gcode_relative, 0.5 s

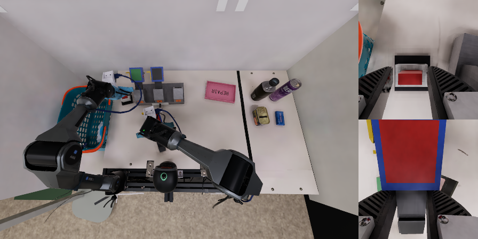R 235 84 77, 17 10 -98, 34 -94 -4, 36. L 439 299 59, 38 11 -92, 26 -97 -1, 45. Camera 111 -27 698, 28 1 -96, 1 -100 -1

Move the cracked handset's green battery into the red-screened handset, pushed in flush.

T1 G91 G1 X0.0 Y0.3 Z-0.6 A-0.2 B0.1 C0.3 S0.0
T2 G91 G1 X-49.5 Y-9.4 Z38.1 A1.3 B-5.5 C0.2 S45.6
